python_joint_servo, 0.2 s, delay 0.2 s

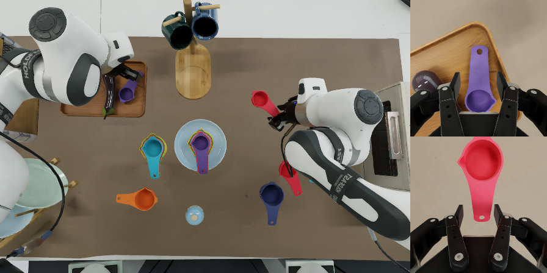R joints -11 21 23 -119 3 152 -41, 625 -258 27, 18 22 -96, 75 -67 -1, 54. L joints -11 38 -7 -78 2 126 12, 752 254 67, 13 -6 -99, -43 -90 0, 54. Camera 461 -5 753, 11 0 -99, 0 -100 0
right.servo_j([-0.200, 0.362, 0.394, -2.078, 0.059, 2.651, -0.708])
right.gripper.move(0.054)
left.servo_j([-0.188, 0.660, -0.120, -1.366, 0.043, 2.200, 0.208])
left.gripper.move(0.054)

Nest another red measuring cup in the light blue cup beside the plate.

right.servo_j([-0.200, 0.405, 0.398, -2.039, 0.046, 2.663, -0.725])
left.servo_j([-0.188, 0.661, -0.120, -1.365, 0.043, 2.200, 0.208])
